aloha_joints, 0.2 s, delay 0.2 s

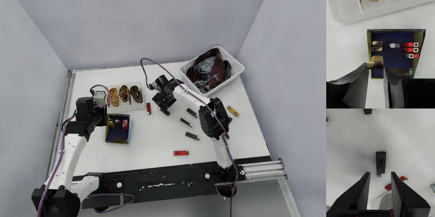R joints 32 123 101 -47 -5 -11, 391 -49 61, 25 25 -94, -70 72 1, 40. L joints -7 64 54 -36 2 2, 300 265 175, 69 -12 -71, -16 -99 0, 23. Camera -128 -1 987, 48 -3 -87, -9 -100 -2
[-0.129, 1.123, 0.951, -0.620, 0.028, 0.026, 0.25, 0.564, 2.150, 1.767, -0.826, -0.087, -0.187, 0.44]

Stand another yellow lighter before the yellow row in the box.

[-0.129, 1.123, 0.950, -0.619, 0.028, 0.026, 0.13, 0.575, 2.144, 1.738, -0.809, -0.070, -0.175, 0.45]
